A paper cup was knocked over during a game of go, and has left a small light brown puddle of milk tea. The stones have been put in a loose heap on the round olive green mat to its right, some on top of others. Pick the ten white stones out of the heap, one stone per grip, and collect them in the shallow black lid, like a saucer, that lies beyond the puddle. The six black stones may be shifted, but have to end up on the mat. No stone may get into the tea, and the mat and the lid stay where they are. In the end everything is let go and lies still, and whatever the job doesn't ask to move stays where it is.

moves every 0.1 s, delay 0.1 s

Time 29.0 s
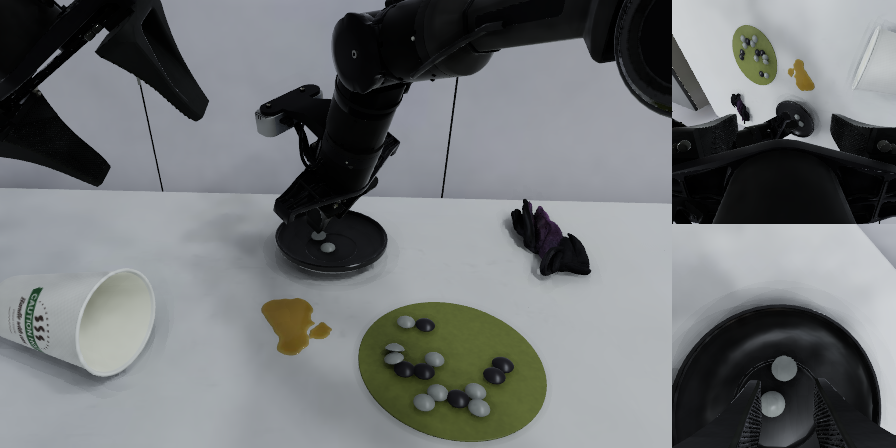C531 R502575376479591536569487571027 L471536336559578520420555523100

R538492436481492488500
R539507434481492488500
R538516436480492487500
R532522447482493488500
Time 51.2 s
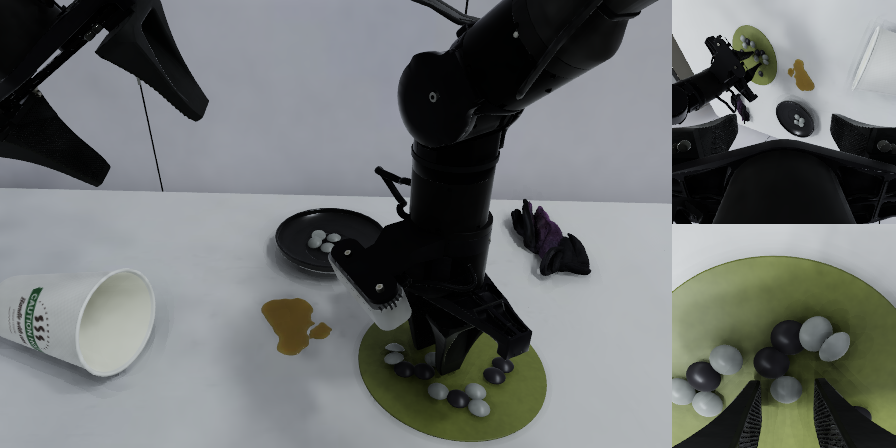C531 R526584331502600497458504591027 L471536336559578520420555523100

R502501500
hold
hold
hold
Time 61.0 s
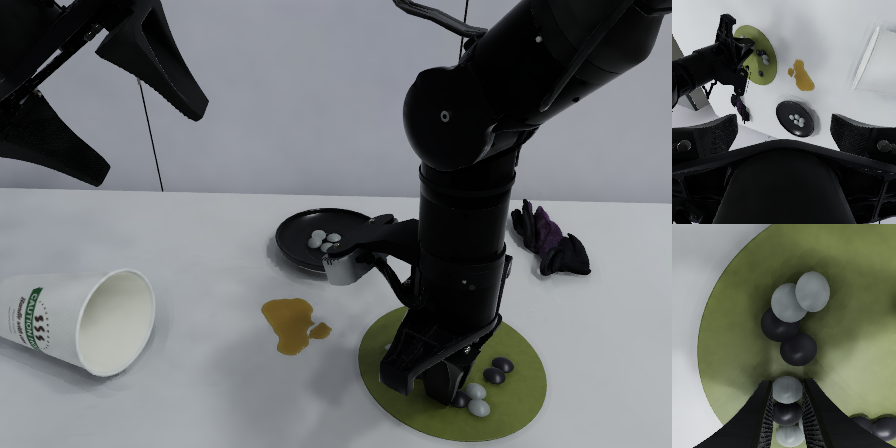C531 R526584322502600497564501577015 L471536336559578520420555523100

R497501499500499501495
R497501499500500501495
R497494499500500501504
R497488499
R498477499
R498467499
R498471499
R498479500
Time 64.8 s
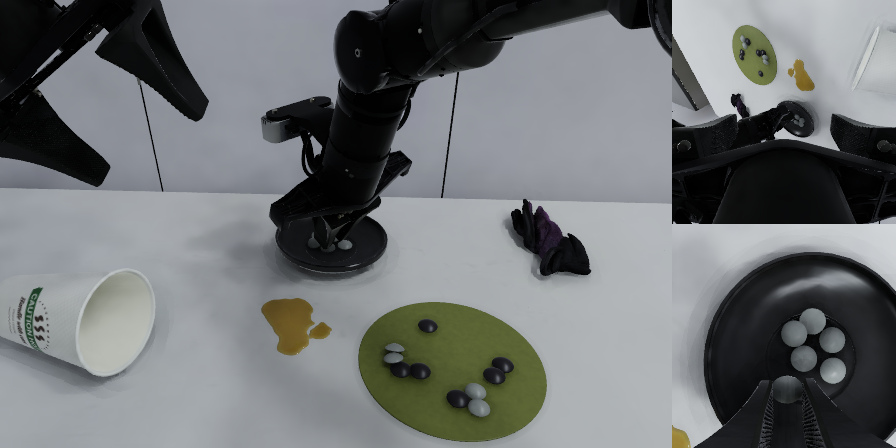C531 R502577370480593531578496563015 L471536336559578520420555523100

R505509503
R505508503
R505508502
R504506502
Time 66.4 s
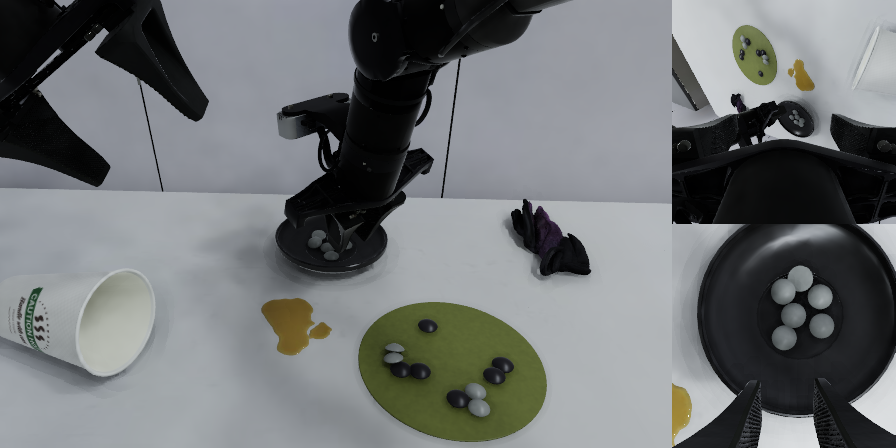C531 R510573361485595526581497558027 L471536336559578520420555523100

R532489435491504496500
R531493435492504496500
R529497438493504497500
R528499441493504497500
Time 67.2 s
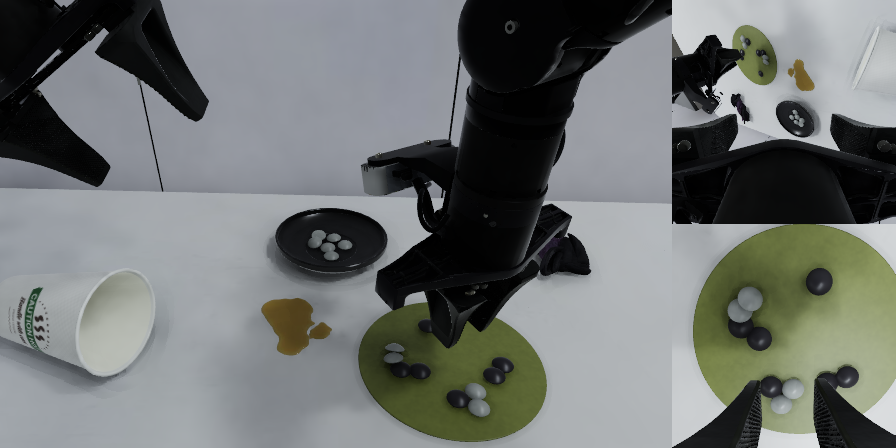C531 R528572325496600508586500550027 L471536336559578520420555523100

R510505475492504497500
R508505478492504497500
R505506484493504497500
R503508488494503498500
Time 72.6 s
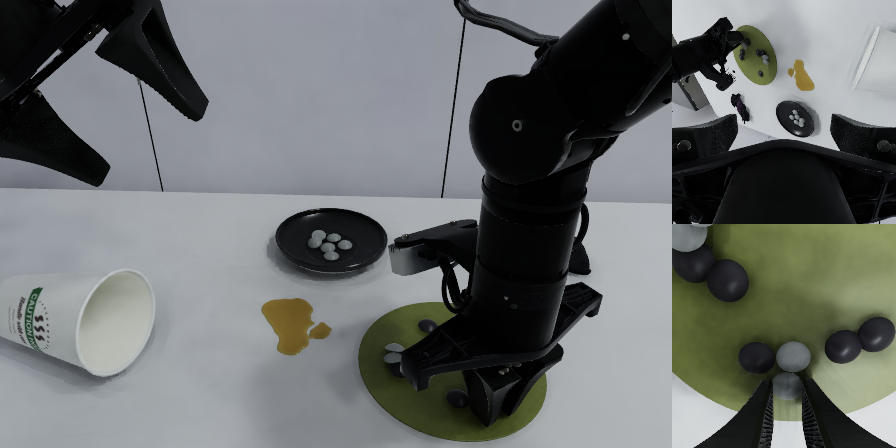C531 R534584317501600497590501543015 L471536336559578520420555523100

R495500500500499500495
R495500500501499501495
R495494500501499501504
R495487500
R490477508503497501490
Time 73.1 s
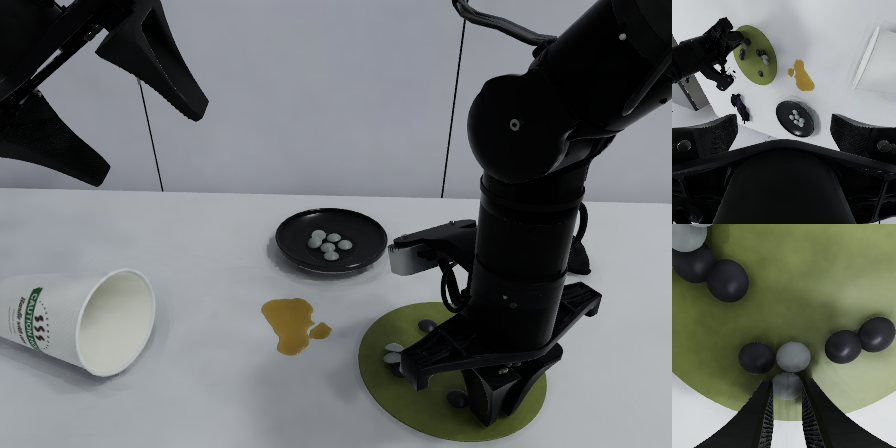C531 R534584317501600496590500543015 L471536336559578520420555523100

R486467516505494502490
R477461533508490502490
R471461545510486502490
R465467554512484502490
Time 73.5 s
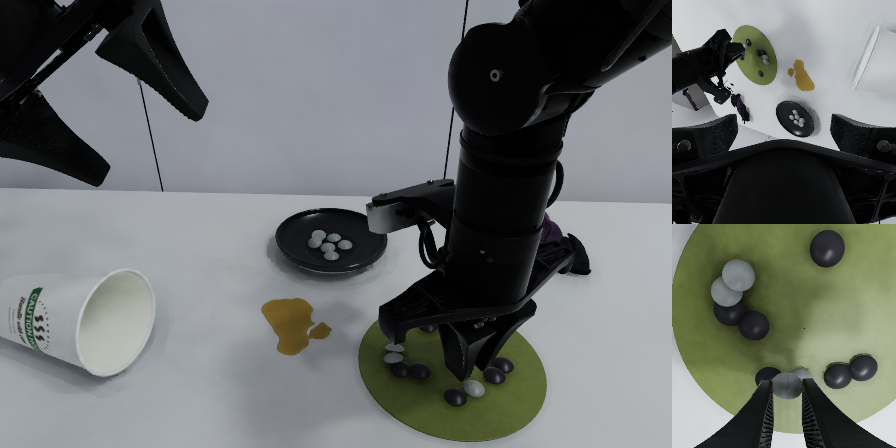C531 R526575328497600505586500550014 L471536336559578520420555523100

R464476556511483502490
R463484557510483501490
R463488558510482501490
R464493556511483501490
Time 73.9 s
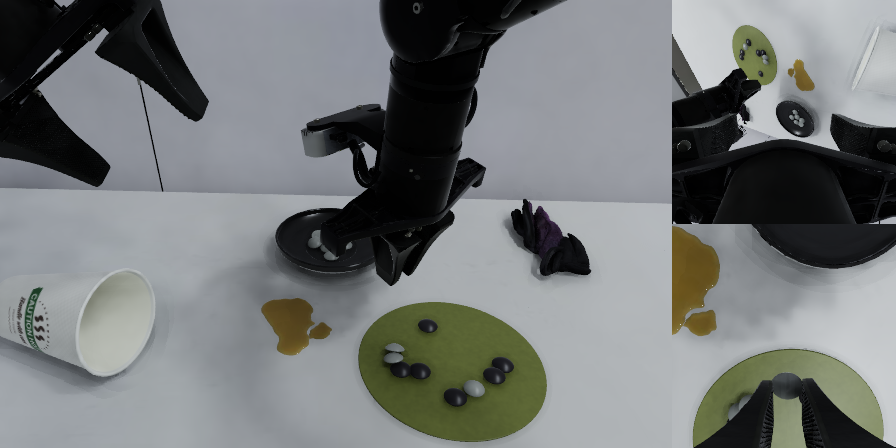C531 R515570347492598516578496563014 L471536336559578520420555523100

R466497554511483501490
R471501546512483501490
R476503540512483501490
R482507530511485501490
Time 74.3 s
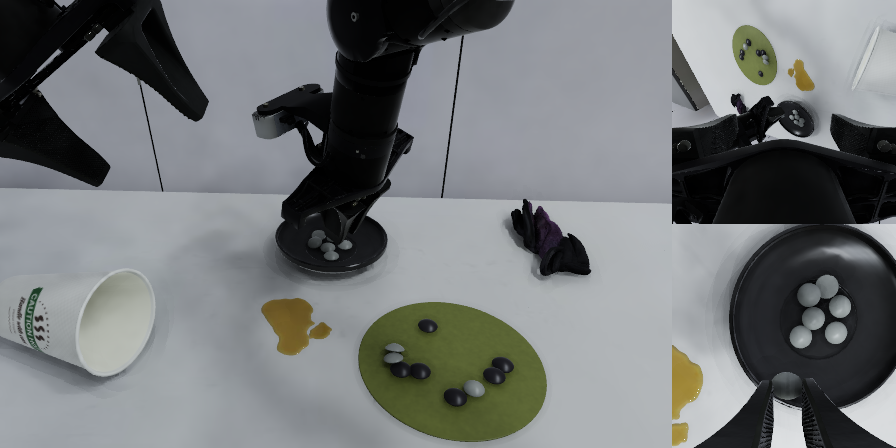C531 R504573364486595526565489576014 L471536336559578520420555523100

R485508524511486502490
R490508515509489503490
R494507509508491503490
R497505503505495502490
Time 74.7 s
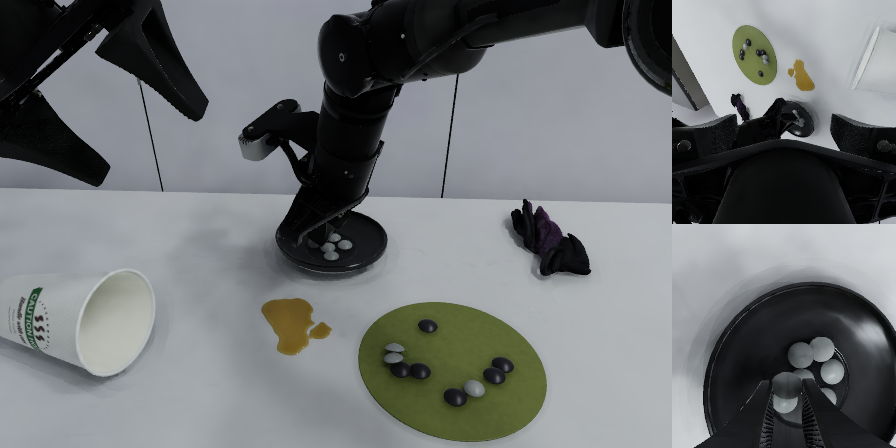C531 R500578372479592535551480584014 L471536336559578520420555523100

R499504500502498502490
hold
R499496499
R499495498
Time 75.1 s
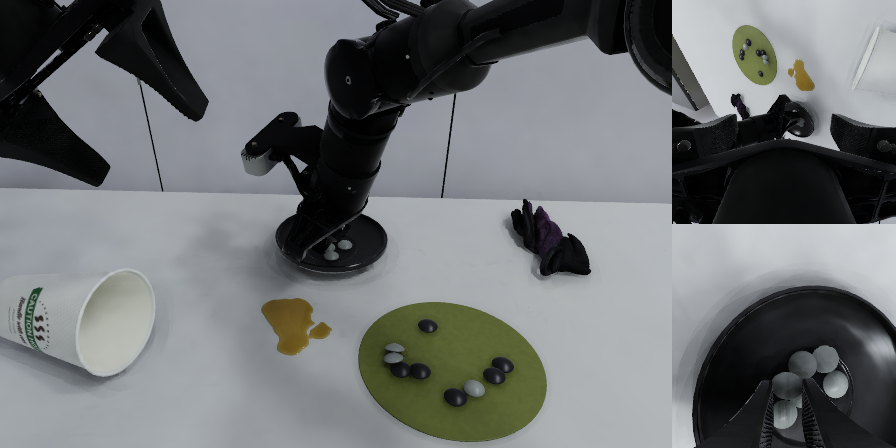C531 R499581372478591536550479584014 L471536336559578520420555523100

R499495498
R499495499
R499494499
R500494500
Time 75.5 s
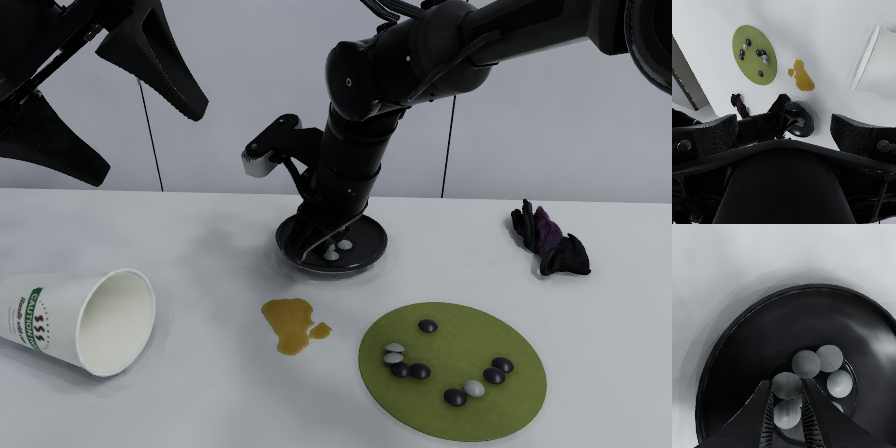C531 R499581372478591535550480584014 L471536336559578520420555523100

R500495500
R500496500
hold
hold
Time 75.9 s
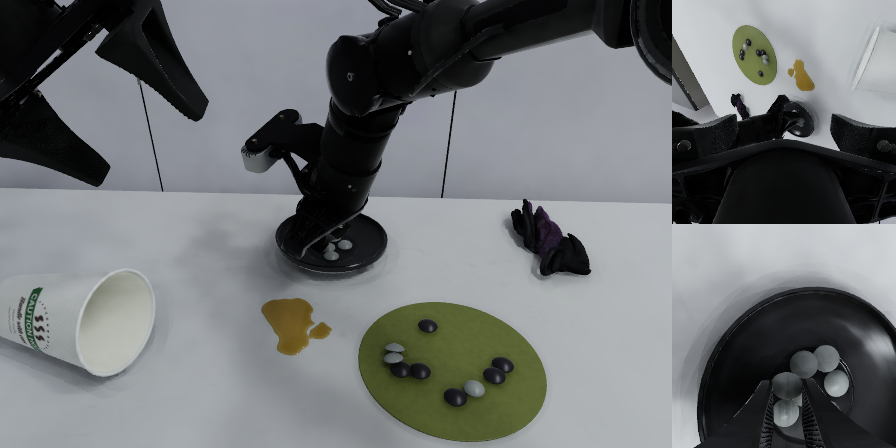C531 R499580372477591536550479584014 L471536336559578520420555523100

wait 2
R500500500500500500514
R500499500500500500514
R502491497499497498511
R505484493497494496500
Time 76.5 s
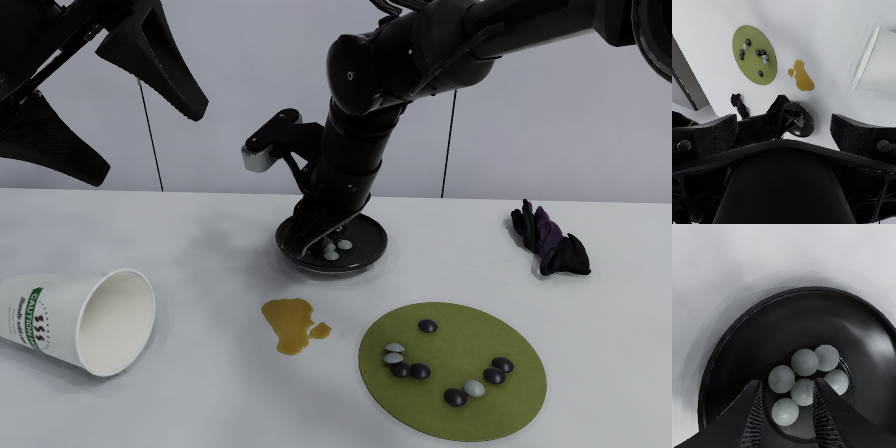C531 R499580372477591536550479584026 L471536336559578520420555523100

R513478480495489493500
R521475470494485492500
R530480457493482491500
R536489449492481490500
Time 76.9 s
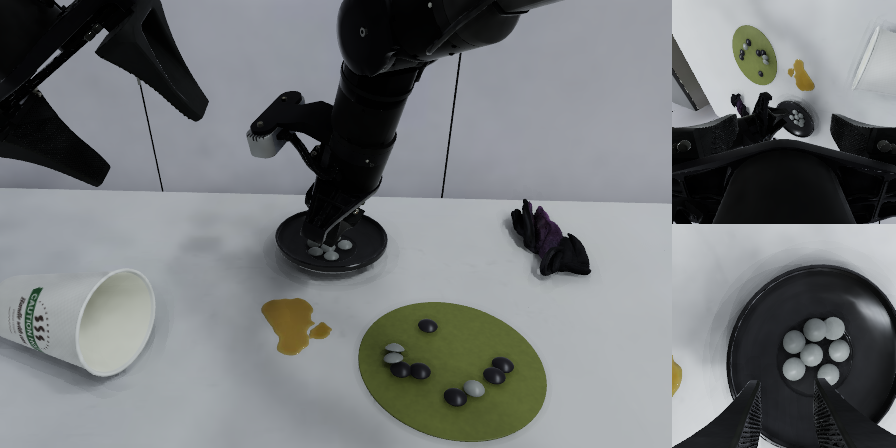C531 R505571363480594527535481592027 L471536336559578520420555523100

R538498444492481489500
R539502443492481489500
R539506443492481490500
R539508444492481490500
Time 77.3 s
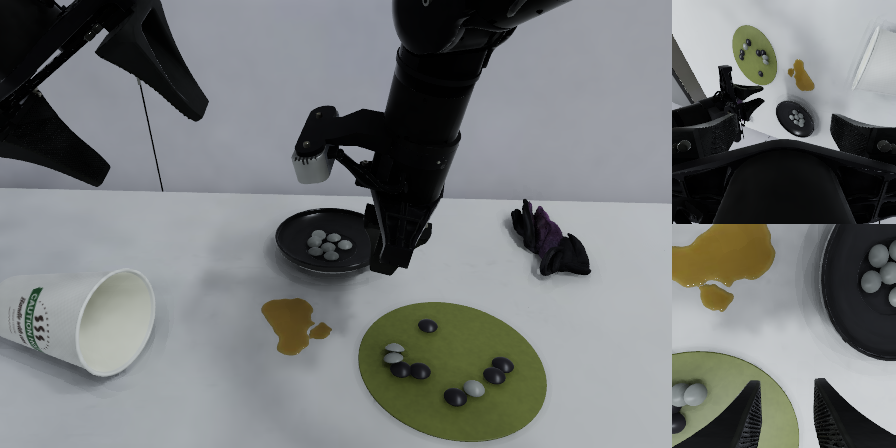C531 R516570346486598515516487598027 L471536336559578520420555523100

R536512448492481490500
R533515452493481490500
R528519462494482491500
R523521469495483491500
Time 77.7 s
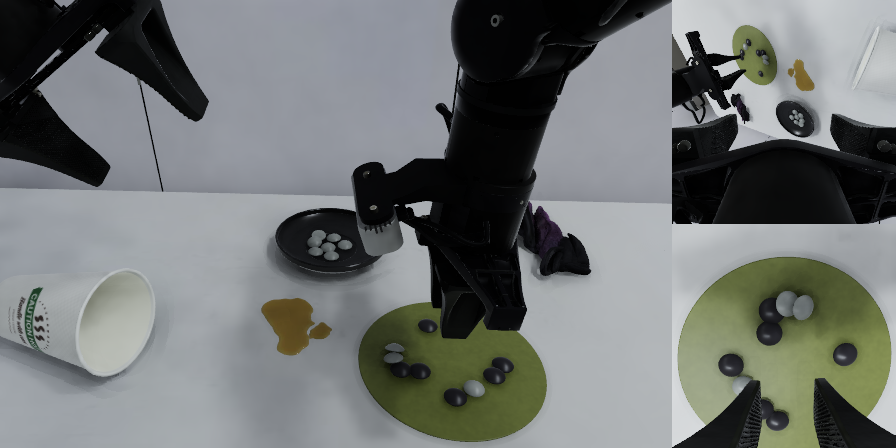C531 R528573328494600503495497600027 L471536336559578520420555523100

R515523483496486493500
R509523493497489494500
R503522498499492496500
R502522499499495497500
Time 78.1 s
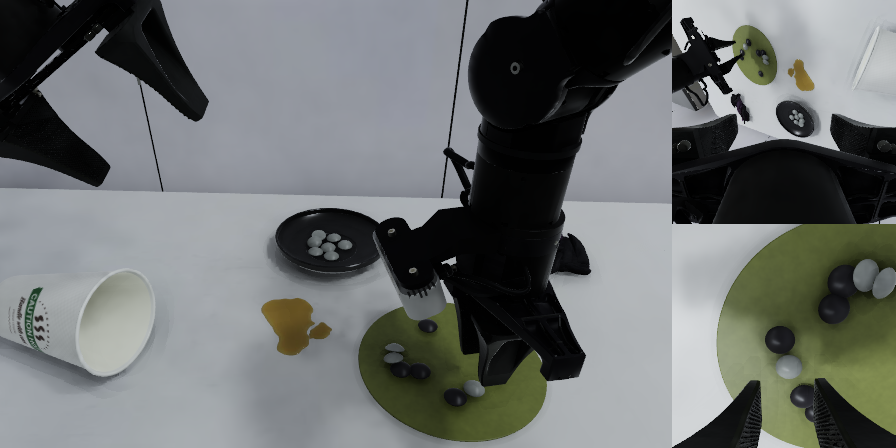C531 R533578322499600498483502598027 L471536336559578520420555523100

R501519499499497498500
R501516498499497498500
R501513498499498498500
R501510497499498498500
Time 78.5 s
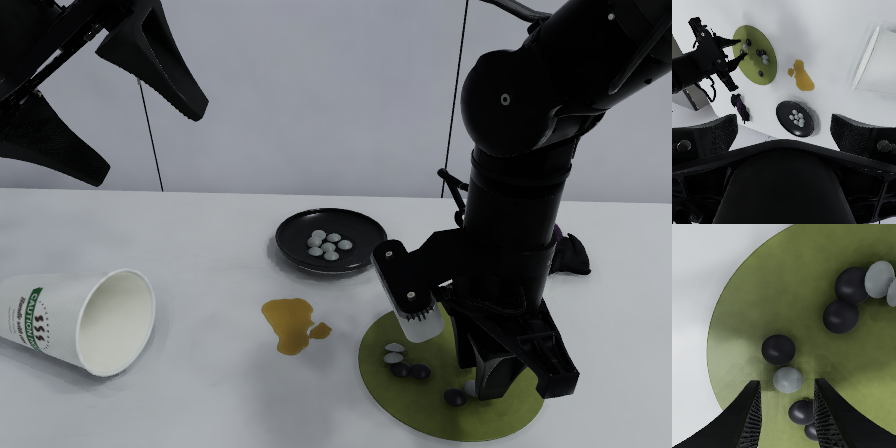C531 R533582322500600498481502598027 L471536336559578520420555523100

R501508497499498498500
R501508497499498498500
R501508497499498498500
R502507498499498498500
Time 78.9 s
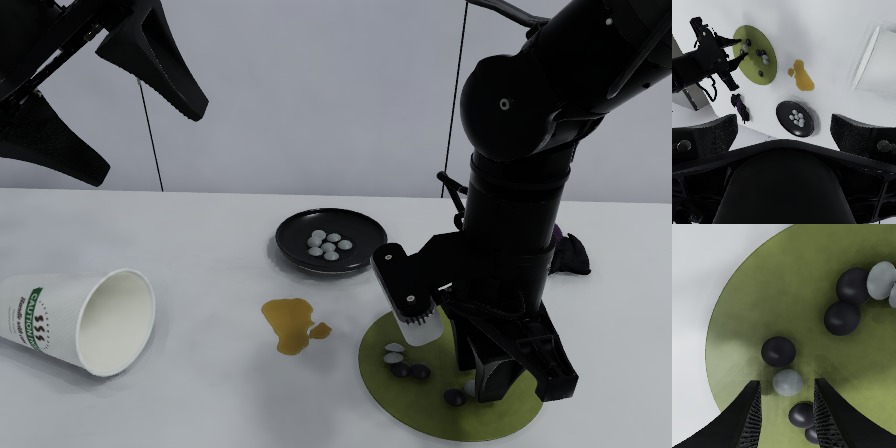C531 R532583322500600498481502598027 L471536336559578520420555523100

R502506498
R501504499
R500502499
hold
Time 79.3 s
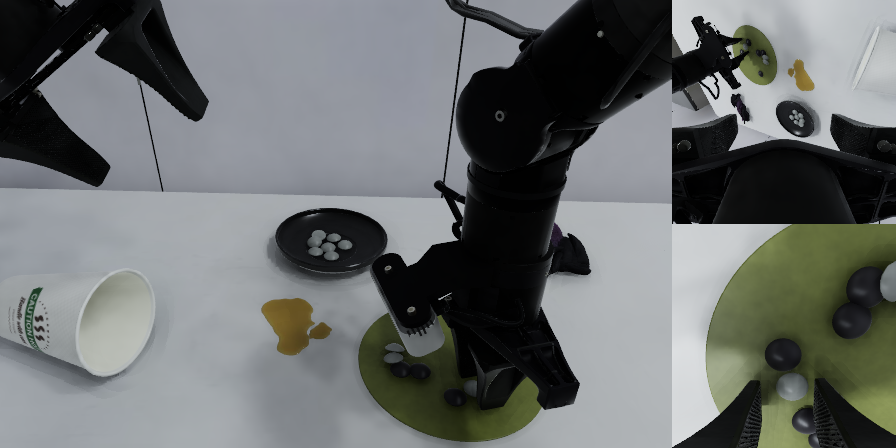C531 R533584322502600497479503598027 L471536336559578520420555523100

hold
R500501499500500500482
R500501499500500500482
R500501498499500500490
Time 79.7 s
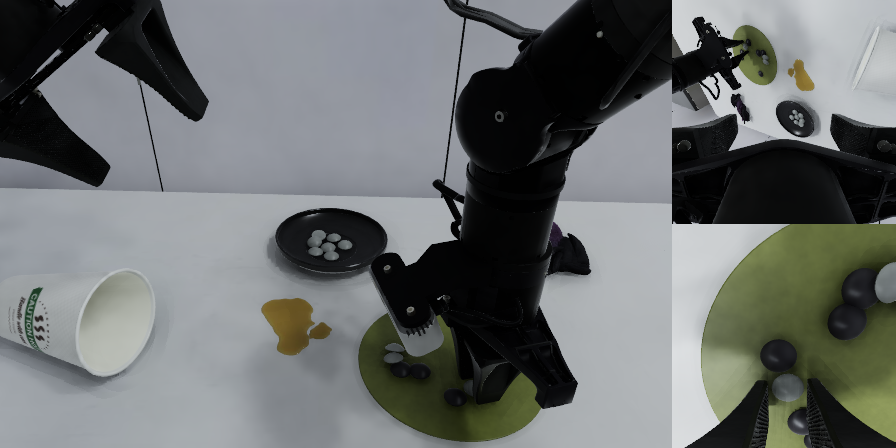C531 R533584323501600499479502598015 L471536336559578520420555523100

R501501497498500500495
R501501497499500500495
R501501498499500499495
R501494498499500499504
R501487498
R498478505500505501490
R493468514502509504490
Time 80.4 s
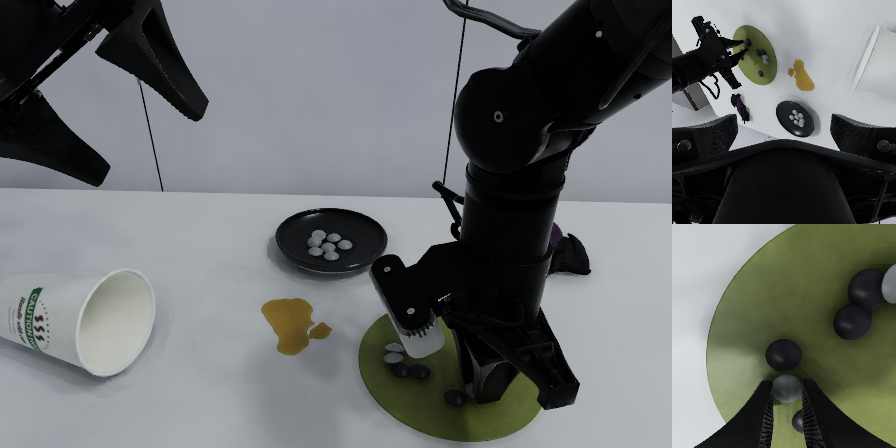C531 R533584321503600496478504598015 L471536336559578520420555523100

R482460536507518508490
R474458551510525511490
R470463562511529513490
R469471565510530513490
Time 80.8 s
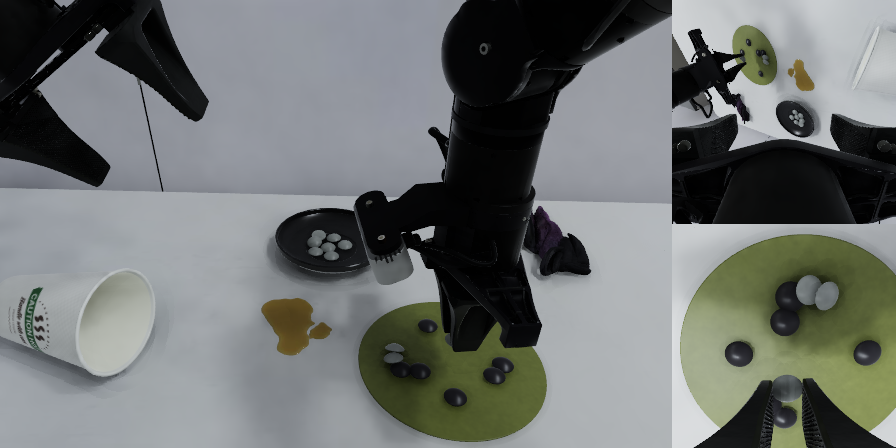C531 R526573333495600503498496600015 L471536336559578520420555523100

R469480566508531512490
R469484566508531512490
R470489564509531513490
R472492562509530513490
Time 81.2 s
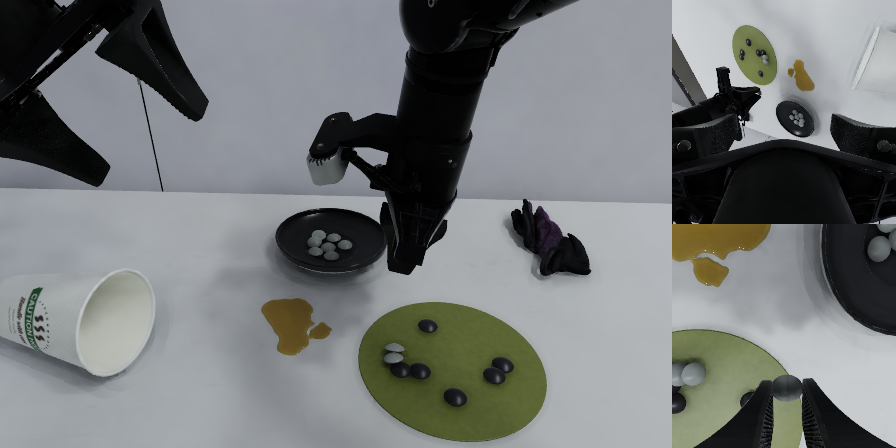C531 R516571353488598514530490595015 L471536336559578520420555523100

R477497554509529512490
R481499549509527511490
R486502538508522509490
R490504533508517508490
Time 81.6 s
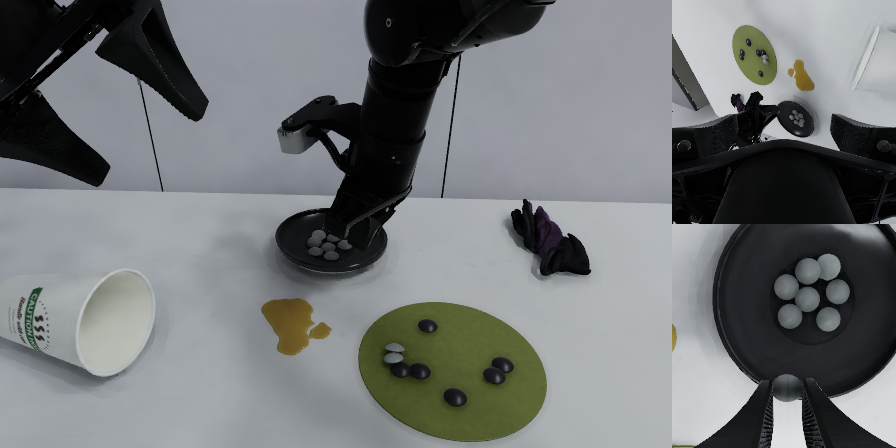C531 R510575365484596522554490583015 L471536336559578520420555523100

R494502524507510506490
R496501518506506504490
R498497515506503503490
R499495514506502503490
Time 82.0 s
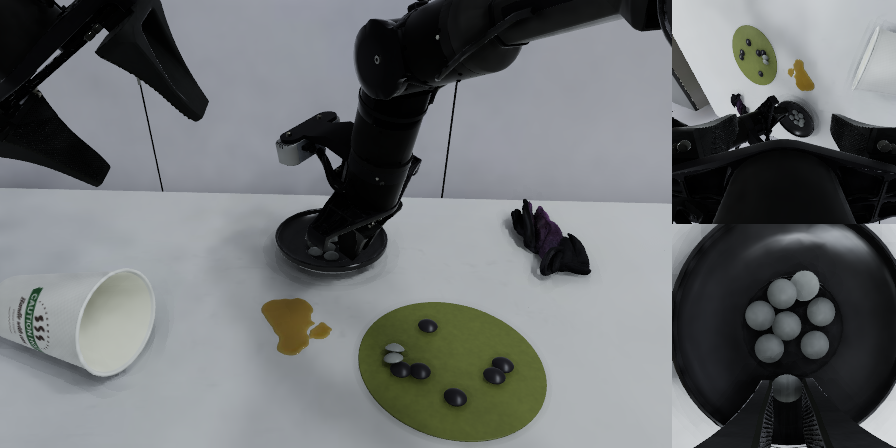C531 R509581369484595526563490577015 L471536336559578520420555523100

R499491513506501502490
R500490511505501502490
R500490510504501502490
R500490510504501502490
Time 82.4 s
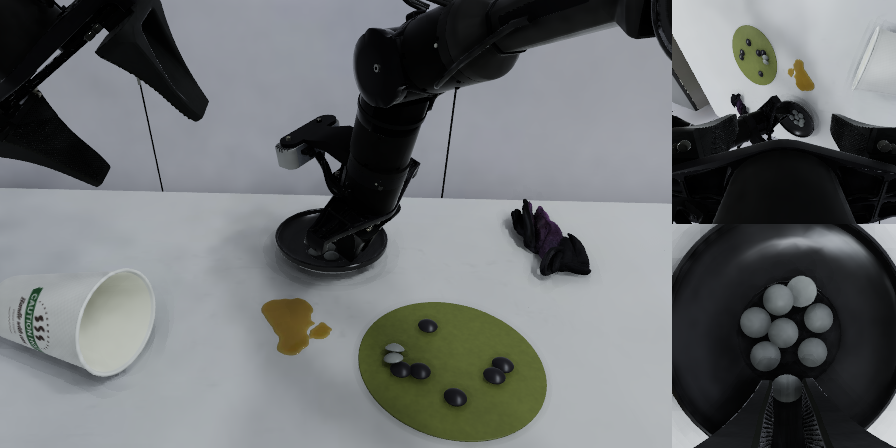C531 R508582370483595527564489576015 L471536336559578520420555523100

R500489510504501502490
R500489510504501502490
R500489509504501502490
R500490507503501501490
R500491506503501501490
R500492505
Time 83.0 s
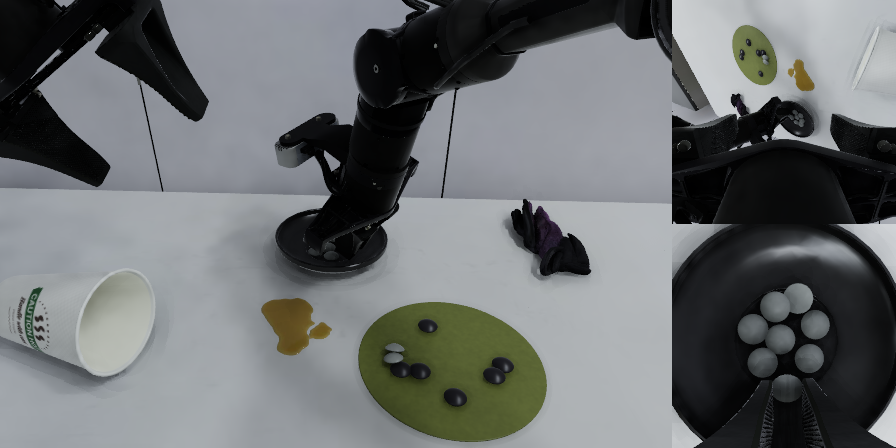C531 R508581371483594529564488576015 L471536336559578520420555523100

R500494503
R500496502
R500498501
hold
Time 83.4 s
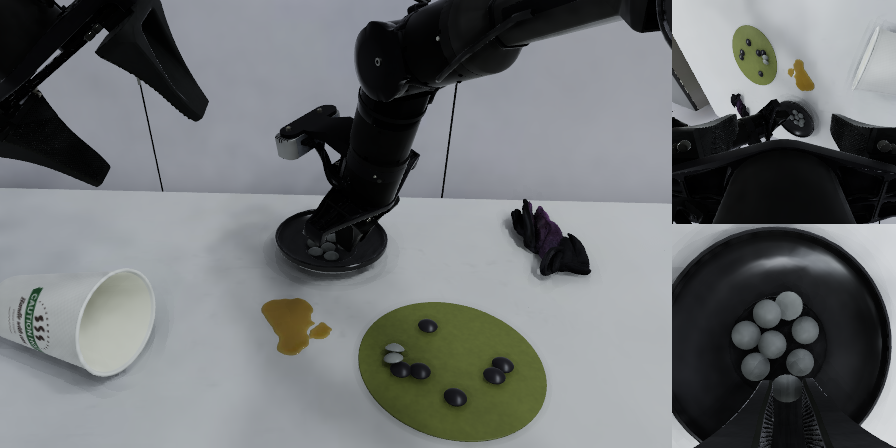C531 R508580372482593531564487576015 L471536336559578520420555523100

hold
hold
R500499499500500500514
R500499500500500500514
R501490495497504500510
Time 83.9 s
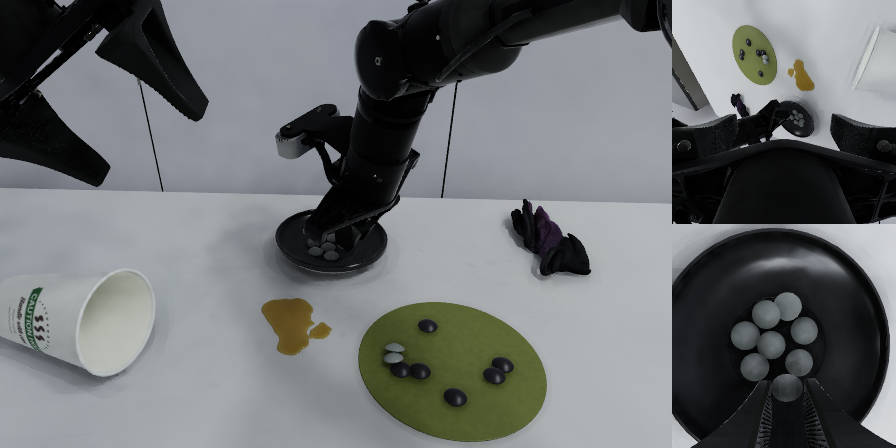C531 R508579372482593531564487575021 L471536336559578520420555523100

R502482491495509500500
R506476473491517499500
R511474457488523499500
R512484439486526498500
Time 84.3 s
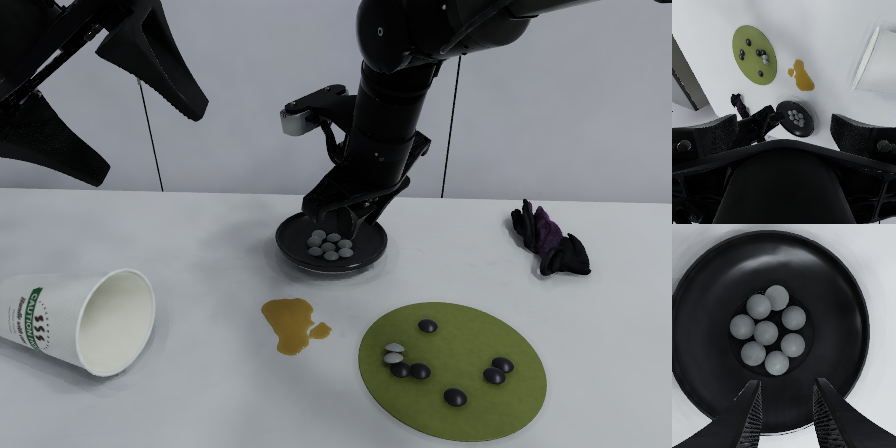C531 R510573369486595529574490567027 L471536336559578520420555523100

R513496428485527498500
R513507430484527498500
R513512437484527498500
R512514449485527498500
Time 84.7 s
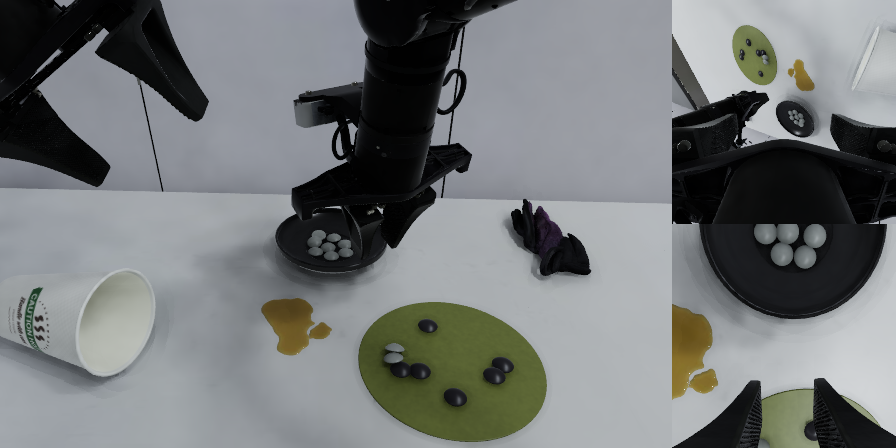C531 R513569350494598519590497543027 L471536336559578520420555523100

R510514456484528498500
R507515463485526498500
R505515468485524498500
R503516475487519499500
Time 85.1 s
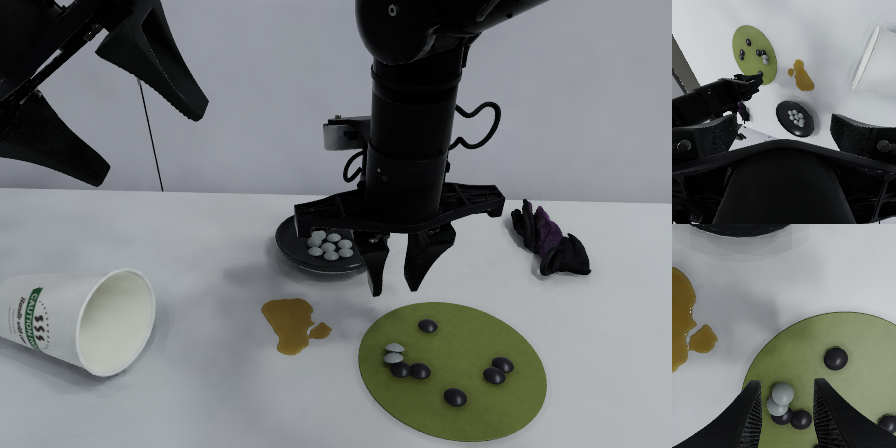C531 R516571339499600509599500514027 L471536336559578520420555523100

R502518481488515499500
R502517486491509498500
R502514488493505498500
R501509491495502498500
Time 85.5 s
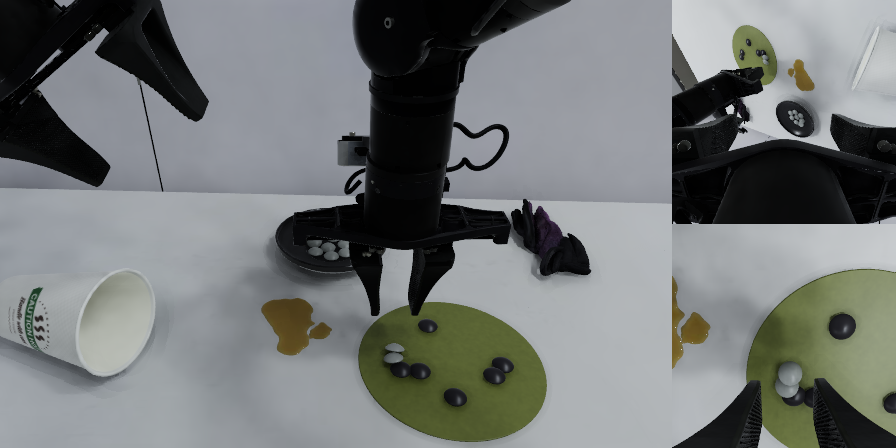C531 R516574336499600502600501500027 L471536336559578520420555523100

R501508492495501499500
R501508492495501499500
R501508492495500499500
R501507493496500499500
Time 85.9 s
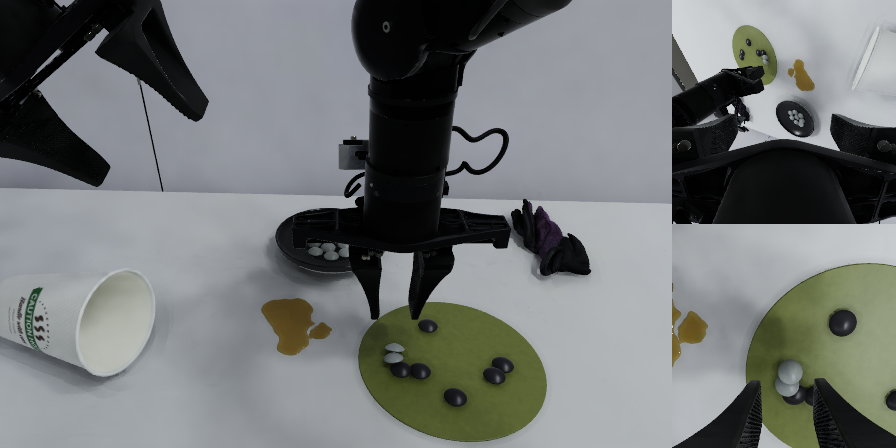C531 R516575335500600500600500498027 L471536336559578520420555523100

R501504496
R500501498
R500500499
hold
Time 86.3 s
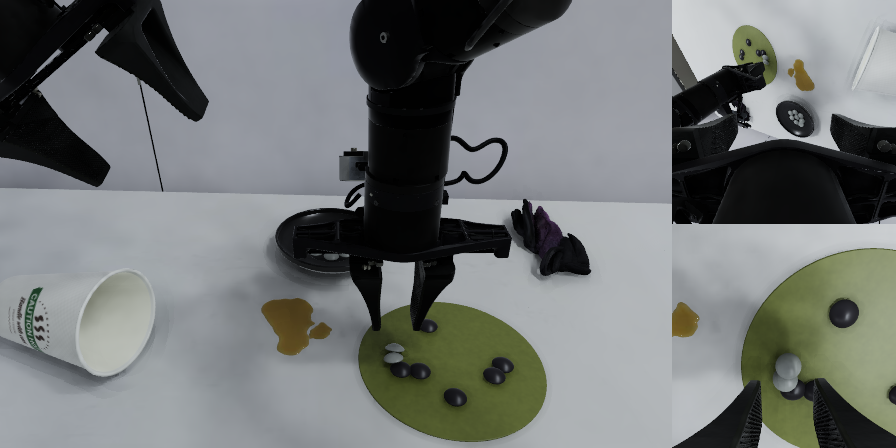C531 R517576333501600497600499498027 L471536336559578520420555523100

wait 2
R501505503
R502509505
R501513505
R500515504
R499514503
